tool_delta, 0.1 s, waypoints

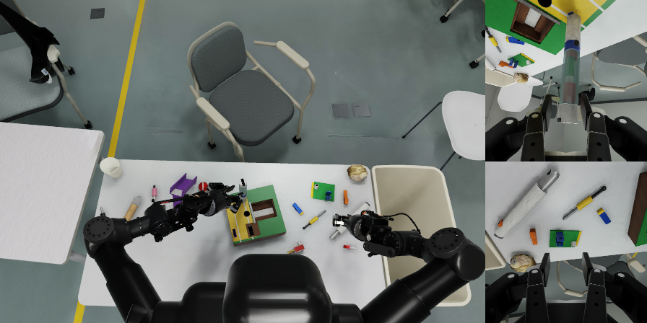R 354 1182 308, -10 88 46, -99 -13 2, 43. L -27 1138 389, 53 69 50, -73 7 68, 38. Camera 1372, 0 91 41, 100 0 0

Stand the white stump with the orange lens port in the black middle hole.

R532470521512515529501 L534514463510492468501
